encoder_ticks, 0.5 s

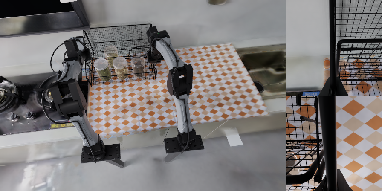R joints 13 131 131 -77 3 13, 483 -132 139, 22 0 -98, -2 -100 0, 5. L joints 8 114 91 -10 8 4, 577 291 190, 84 -2 -54, -1 -100 2, 4. Camera -152 -7 891, 48 -3 -88, -11 -99 -2
2190,3542,3534,1174,2083,2198,5,2144,3350,3087,1934,2144,2097,4

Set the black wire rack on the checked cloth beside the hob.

2189,3515,3448,1305,2097,2191,0,2144,3340,3032,2075,2138,2089,0
